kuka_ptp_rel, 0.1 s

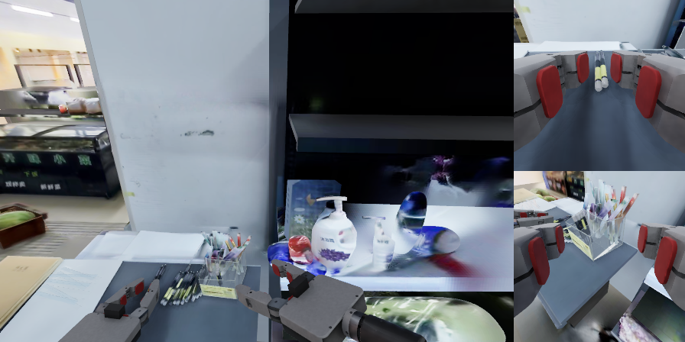R joints -84 89 -157 117 -24 -57 -151, 538 -3 145, 69 61 -38, 66 -75 -1, 106. L joints -72 -78 113 -92 101 17 -110, 614 340 33, 96 -12 -24, -13 -99 -2, 35. Torso joints 179. Base. Camera 65 1 673, 91 0 -41, 1 -100 0

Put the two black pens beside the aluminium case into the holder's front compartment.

L: PTP_REL {A1 -0.16, A2 0.30, A3 0.09, A4 0.50, A5 1.06, A6 0.26, A7 -1.27}
L: GRIP(39.1)
